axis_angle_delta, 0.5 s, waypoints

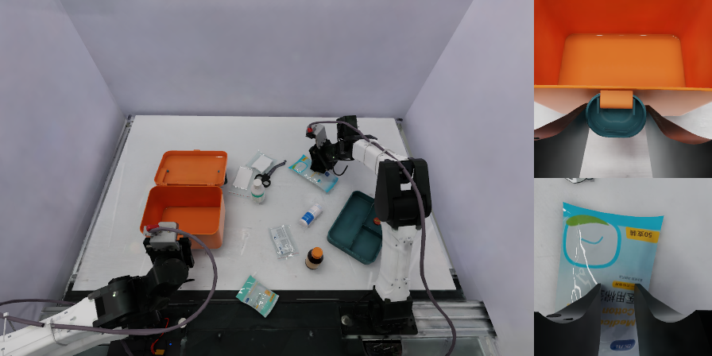R 505 -187 29, 38 58 -72, 81 -59 -5, 26. L 185 233 107, 94 1 -33, 1 -100 0, 49. Camera -96 9 839, 56 -2 -83, -2 -100 2

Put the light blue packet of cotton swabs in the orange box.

right position: -1.2 -1.4 -1.9; rotation: 0.50 0.87 -0.01 29.5; gripper: 2.2
left position: -0.1 -0.1 -0.2; rotation: 0.32 0.74 -0.59 1.3; gripper: 0.5
